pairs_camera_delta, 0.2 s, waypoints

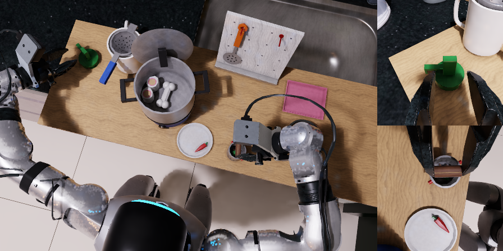R 123 56 780, -61 16 77, -8 96 -26, 31. L -305 -176 828, 70 -51 50, 67 72 -20, 36. Camera 848, 0 -25 -97

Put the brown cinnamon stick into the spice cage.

R: position x=+0 y=+2 z=+10 rotation rx=+0.5 ry=-0.2 rz=-0.4 grip=-31 | L: position x=+0 y=+1 z=+0 rotation rx=+0.0 ry=+0.1 rz=+0.2 grip=+1
